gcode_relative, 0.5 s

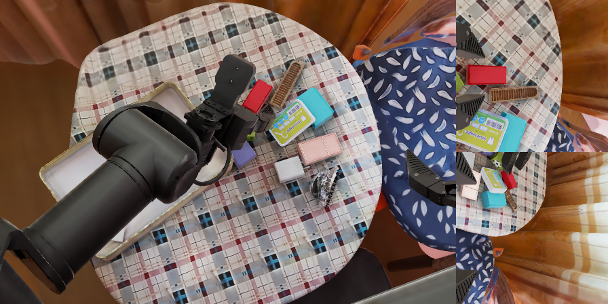R 268 -317 196, 80 11 -59, 13 -99 -1, 108. L 452 -100 50, 37 -45 -81, -78 -63 0, 51. Camera 155 52 970, 24 -8 -97, -34 -94 0

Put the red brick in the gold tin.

T2 G91 G1 X7.4 Y-8.7 Z-16.8 A0.0 B0.0 C0.0 S51.8
